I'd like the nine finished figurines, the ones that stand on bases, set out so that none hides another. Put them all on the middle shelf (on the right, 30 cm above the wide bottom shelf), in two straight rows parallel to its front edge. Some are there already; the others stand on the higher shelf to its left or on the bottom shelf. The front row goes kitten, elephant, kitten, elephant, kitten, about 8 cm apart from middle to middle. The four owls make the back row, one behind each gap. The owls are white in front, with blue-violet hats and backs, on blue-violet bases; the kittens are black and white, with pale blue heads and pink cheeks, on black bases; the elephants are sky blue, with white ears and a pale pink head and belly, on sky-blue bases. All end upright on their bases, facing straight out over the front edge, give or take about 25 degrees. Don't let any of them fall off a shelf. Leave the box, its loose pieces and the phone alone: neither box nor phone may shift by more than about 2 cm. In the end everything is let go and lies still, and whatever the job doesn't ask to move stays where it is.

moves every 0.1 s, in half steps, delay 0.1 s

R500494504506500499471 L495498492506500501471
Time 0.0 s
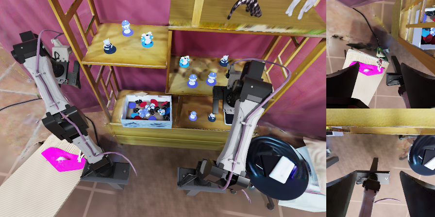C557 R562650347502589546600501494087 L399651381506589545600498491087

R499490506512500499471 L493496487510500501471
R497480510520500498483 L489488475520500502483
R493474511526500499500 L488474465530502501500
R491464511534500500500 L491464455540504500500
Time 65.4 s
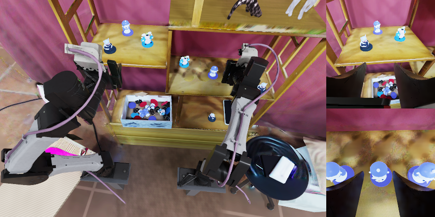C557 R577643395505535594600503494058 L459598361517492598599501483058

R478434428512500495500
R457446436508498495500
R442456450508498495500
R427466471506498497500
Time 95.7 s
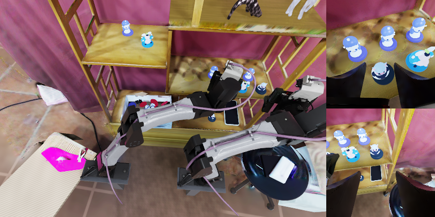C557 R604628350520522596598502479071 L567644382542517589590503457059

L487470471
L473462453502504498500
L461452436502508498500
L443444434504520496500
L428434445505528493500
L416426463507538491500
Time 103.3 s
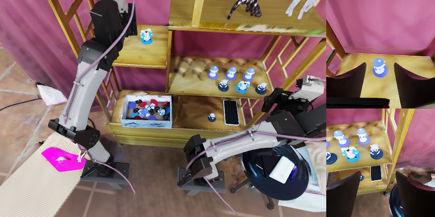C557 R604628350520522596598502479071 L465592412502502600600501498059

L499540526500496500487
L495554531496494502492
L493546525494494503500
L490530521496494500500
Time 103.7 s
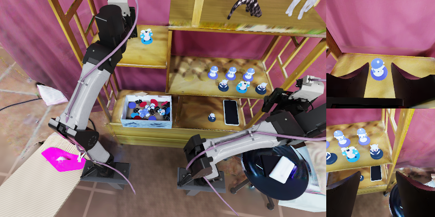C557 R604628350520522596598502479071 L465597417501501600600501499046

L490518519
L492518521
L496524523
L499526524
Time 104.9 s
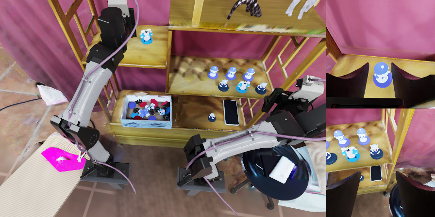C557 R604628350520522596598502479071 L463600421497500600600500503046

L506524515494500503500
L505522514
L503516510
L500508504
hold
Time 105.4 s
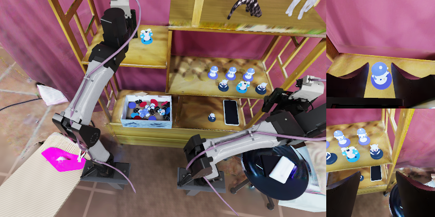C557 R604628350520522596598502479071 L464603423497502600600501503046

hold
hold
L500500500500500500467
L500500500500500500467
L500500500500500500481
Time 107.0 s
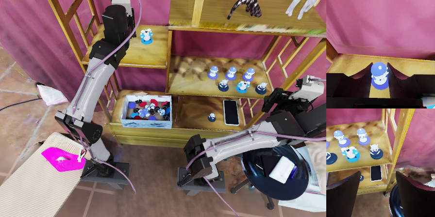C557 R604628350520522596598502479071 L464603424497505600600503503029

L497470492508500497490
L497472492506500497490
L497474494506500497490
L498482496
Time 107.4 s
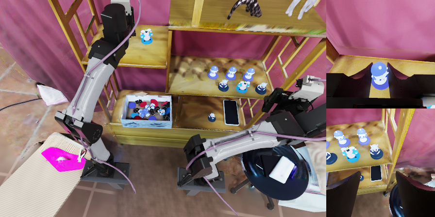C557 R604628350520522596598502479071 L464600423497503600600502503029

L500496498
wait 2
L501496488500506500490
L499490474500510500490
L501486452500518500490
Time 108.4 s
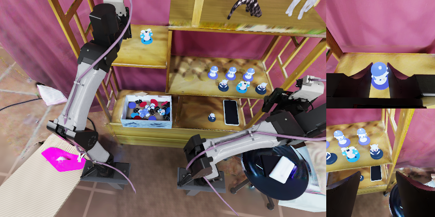C557 R604628350520522596598502479071 L463596413508503600600501492029

L528498423498532500490
L538510424496534500490
L544512417496536500490
L551508410496536500490
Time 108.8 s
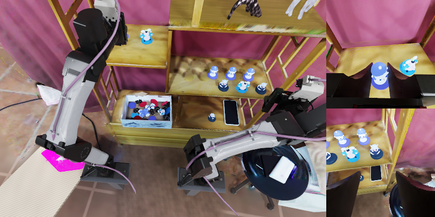C557 R604628350520522596598502479071 L464593401520503598598501480029

L557504408498538500490
L559508409498536500490
L562516415496534500490
L564520419496534500490
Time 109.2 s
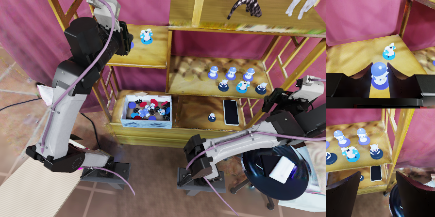C557 R604628350520522596598502479071 L472591387537502593593500463029

L562522423496532502490
L565528427496532502490
L565530431496530502490
L564532435496528502490
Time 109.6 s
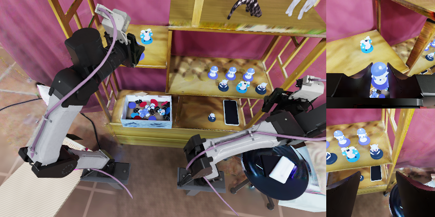C557 R604628350520522596598502479071 L483593374554503584584500446029

L567534445498524500490
L567536453498522500490
L566540457498520500490
L569546469498518500490
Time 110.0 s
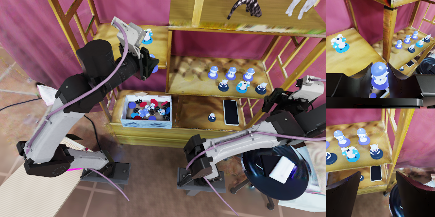C557 R604628350520522596598502479071 L495597364568503574574501432029

L570550477498516500490
L571554483498514502490
L574558492498512502490
L579564504496508502490
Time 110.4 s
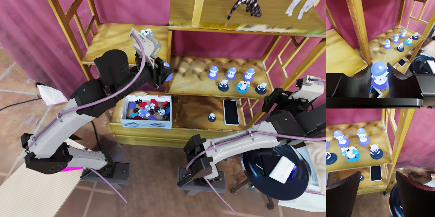C557 R604628350520522596598502479071 L507601361575501566566500425029

L575568510497506506490
L572570517495502507490
L570566519
L569564527496494504490
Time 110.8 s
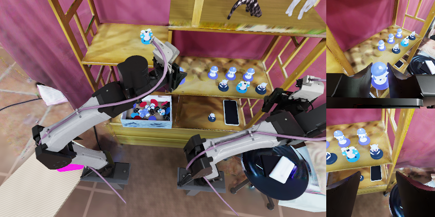C557 R604628350520522596598502479071 L519608363577501564564500423029

L570568531496490504490
L547558523496492504490
L541560528496488504490
L544554536498484502490
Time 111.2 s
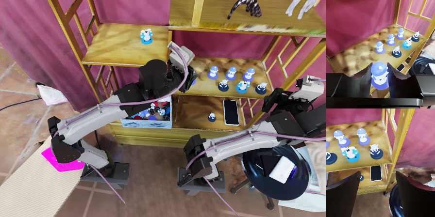C557 R604628350520522596598502479071 L529615369575501566566500425029

L535548529496486504490
L536560536495484507490
L533550545498482502490
L529538543500482500490
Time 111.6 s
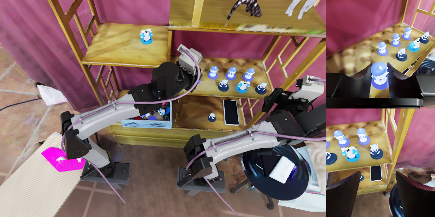C557 R604628350520522596598502479071 L536622375570502572572501430029

L520544554498478502490
L513538565500476500490
L509528571502474498490
L500528576502472498490
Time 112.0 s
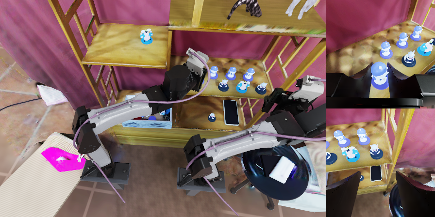C557 R604628350520522596598502479071 L541630383563504577577502437029

L495522571502476496490
L490518561502478496490
L490506541502484496490
L493504529502488496490
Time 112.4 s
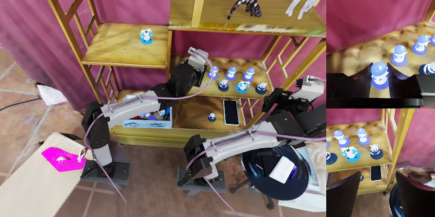C557 R604628350520522596598502479071 L541636394554504584584502446029

L495502525502490496490
L495506527502490496490
L495508527502490496490
L496506519502492498490
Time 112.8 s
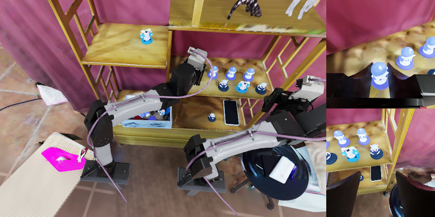C557 R604628350520522596598502479071 L541638398551503586586502449029

L495506513502494498490
L497508510
L495516511
L495526511
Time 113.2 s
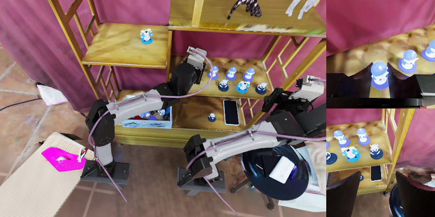C557 R604628350520522596598502479071 L541638399549502587587501451029

L497534510498496502490
L499538506496496504490
L498540504495496507490
L496536504495496507490
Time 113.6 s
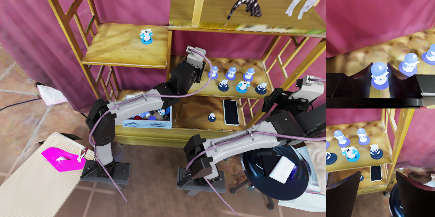C557 R604628350520522596598502479071 L541637400549499587587500451029

L496534502497496506490
L496532502496498504490
L496532502497498506490
L498526502
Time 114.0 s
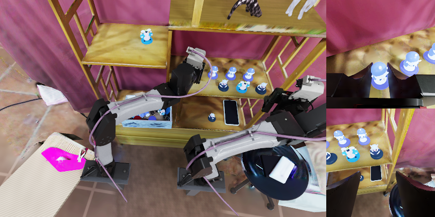C557 R604628350520522596598502479071 L540639401548501588588501452029

L498514502
L498508500
L498508500
L498508500
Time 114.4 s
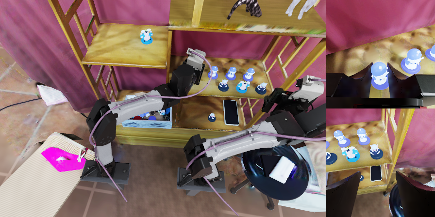C557 R604628350520522596598502479071 L540640401548501588588501452029

L500508500
L500508500
L500508500
L500508500
L500508500
L500508500
L500508500
L500506500
L500506500498500502531
L500506500498500500531
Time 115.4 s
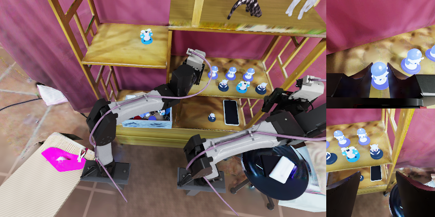C557 R604628350520522596598502479071 L540641401547501588588501452032

L500500500500500500523
L502478500501500494500
L502476500503500494500
L502476500503500494500
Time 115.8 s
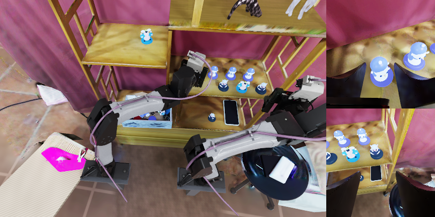C557 R604628350520522596598502479071 L540645401547505588588503453059

L502476500503500494500
L492472485501500494500
L485466467501500494500
L479460450501502494500
L471454437501502494500
L479452416501510494500
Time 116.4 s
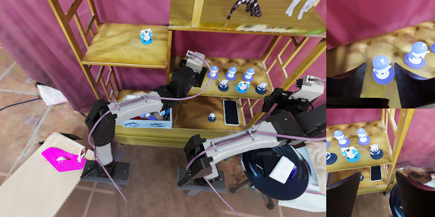C557 R604628350520522596598502479071 L538643399546504589589503454059

L488456407500514496500
L494470424500512498500
L502472425498520498500
L504474421496528500500
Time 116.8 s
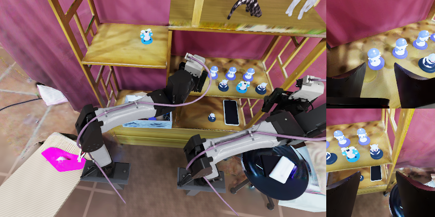C557 R604628350520522596598502479071 L537636387551503586586503449059

L506474423496528498500
L507458417496540496500
L505456413494548497500
L492442408496556496500
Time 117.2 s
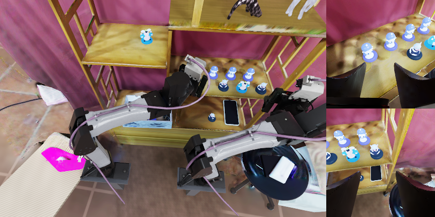C557 R604628350520522596598502479071 L537634378560508579579505439059

L480424404495560492500
L452404404497556492500
L430390407499550490500
L411378419501534488500
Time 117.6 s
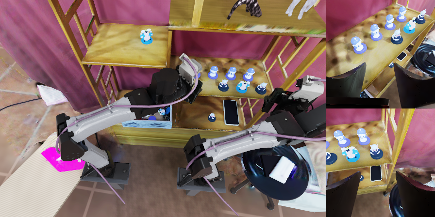C557 R604628350520522596598502479071 L532629366577516562562503422059

L400376426503522486500
L392382449503502488500
L386392468501488492500
L397410497501478492500
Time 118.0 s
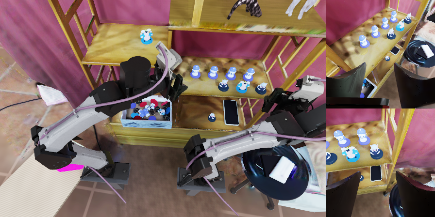C557 R604628350520522596598502479071 L515614357581517556557502418059

L410424521503470492500
L421442532501468494500
L428454546500466496500
L438462559500464496500
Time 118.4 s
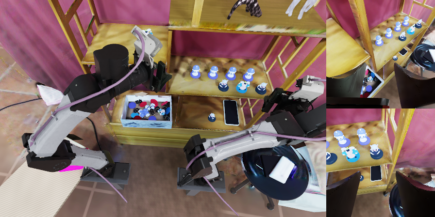C557 R604628350520522596598502479071 L501603360572516568568502427059

L448472560500468496500
L454478563498468496500
L457478567498468496500
L460478564499468494500
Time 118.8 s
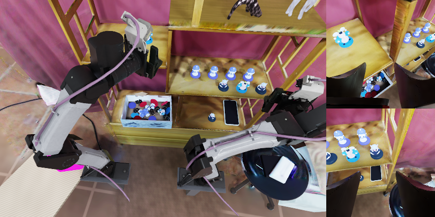C557 R604628350520522596598502479071 L493599372558517580581502441059

L465482566500470496500
L470484559500472496500
L473484553500476496500
L478488542500480496500
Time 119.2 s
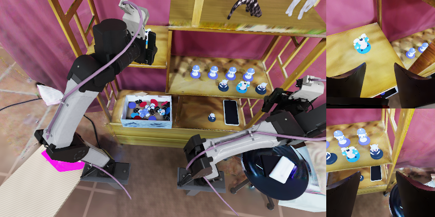C557 R604628350520522596598502479071 L488598384544517588589502455059

L481488532502482496500
L484486524502486496500
L484486520501488494500
L486486518501490494500
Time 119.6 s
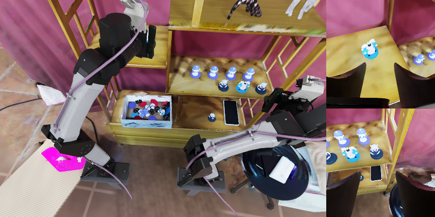C557 R604628350520522596598502479071 L486598390536517592593503463059

L490488515502490496500
L491488513502492496500
L489492513500492496500
L489492511500492496500
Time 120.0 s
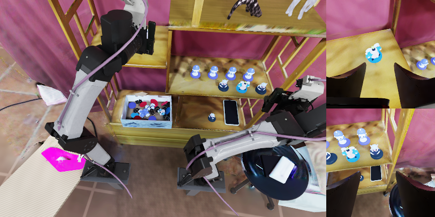C557 R604628350520522596598502479071 L485597393532517593594503467059

L492490505502494496500
L494490501
L494492497
L496492496
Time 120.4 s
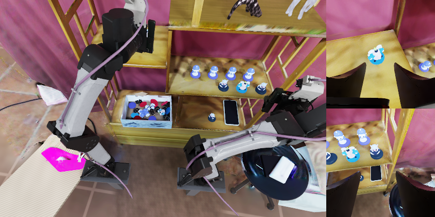C557 R604628350520522596598502479071 L485597395529517594595503470059

L496492496
L498492496
L498492496
L498492496
L498492496
L498494496
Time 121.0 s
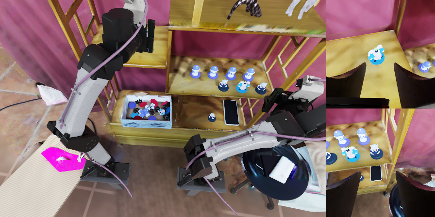C557 R604628350520522596598502479071 L485597395529517594595502470059

L498494496
L498494496
L496496496
L496496496
L496496496
L498496498
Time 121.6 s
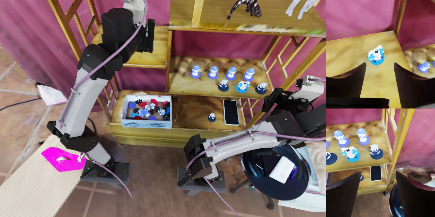C557 R604628350520522596598502479071 L484596395529516594595501470059

hold
hold
hold
L503512528498508500512
L507524550498514500512
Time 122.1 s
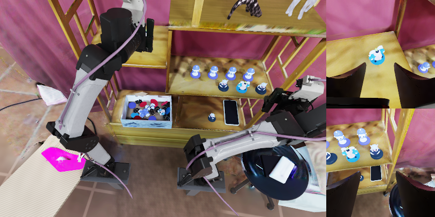C557 R604628350520522596598502479071 L483596395528515595596501471061

L516534559498518500507
L533550545493520507500
L538556540491520509500
L536548540493518509500
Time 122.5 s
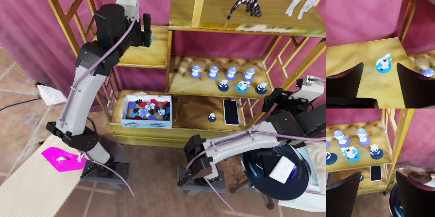C557 R604628350520522596598502479071 L481595401531512594595498469071

L533550543491514509500
L532554541491512509500
L532548539493512509500
L528544533493510507500
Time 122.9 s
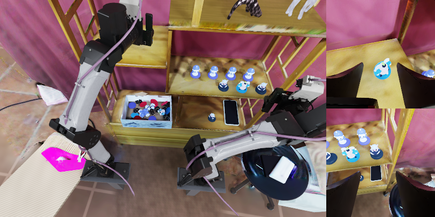C557 R604628350520522596598502479071 L483597406535512593594498465071

L525544532493510509500
L525546532493510507500
L523544532493510507500
L523544528491508509500
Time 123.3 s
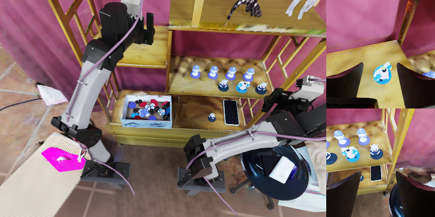C557 R604628350520522596598502479071 L484598408537512592593498463071

L523544524491508509500
L520538518493506507500
L517530512495506507500
L515528510495506507500
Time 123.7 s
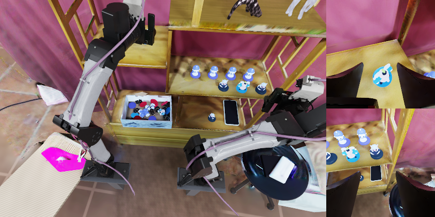C557 R604628350520522596598502479071 L485600410537513592593499462071

L515528510495506507500
L513528511494504505500
L511526511494502505500
L509520509
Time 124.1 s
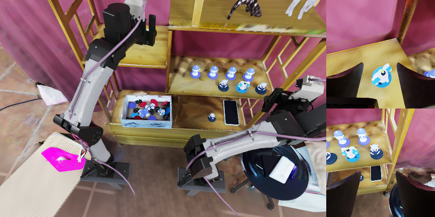C557 R604628350520522596598502479071 L486602410539515591592500461071

L504510504
L502502500
hold
L502496498
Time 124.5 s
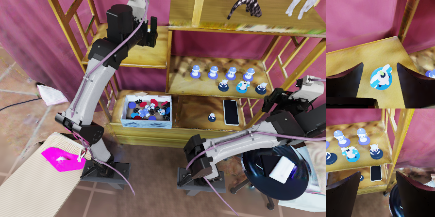C557 R604628350520522596598502479071 L487604412539517591592500461071

L500496498
L498496498
L498496498
L500496498
L498496498
L498496498
L498496498
L498496498
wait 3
L500496498
L500496498502500500460
L498496500502500500460
L498498500500500500460
L500500498500500500477
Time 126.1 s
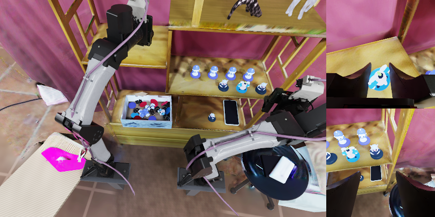C557 R604628350520522596598502479071 L487604412539517591592500461037

L500498498500500500478
L500500498500500500478
L500490498
L498482498
L498474500
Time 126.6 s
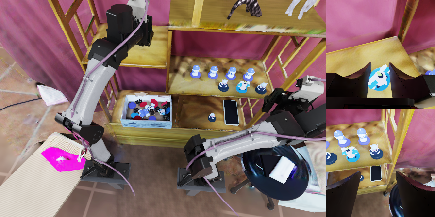C557 R604628350520522596598502479071 L486604411539517591592500461037

L502472504
L505486508
L507496509
L505504508
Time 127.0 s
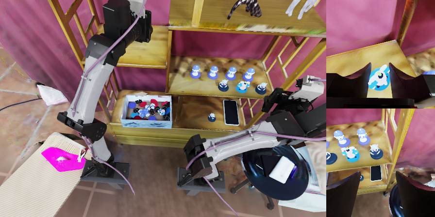C557 R604628350520522596598502479071 L486599411539516591592500461037

L505504506
L503504506
L503504506
L503504506
L502502504
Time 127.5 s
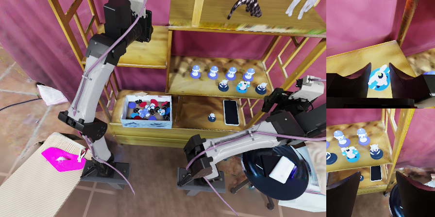C557 R604628350520522596598502479071 L486599411539516591592500461037

hold
hold
hold
hold
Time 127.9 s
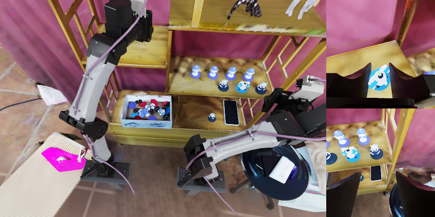C557 R604628350520522596598502479071 L487600412539516591592500461037

hold
L501494486500504500490
L501490474500506500490
L501482448500512500490
L500474426502516498490
L502462399506522495490
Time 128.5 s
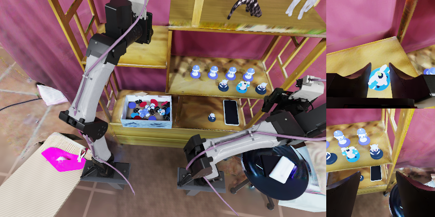C557 R604628350520522596598502479071 L486601410540520590591500459037

L504460385508526495490
L505476393504526498490
L514494402500526500490
L521510409498526502490
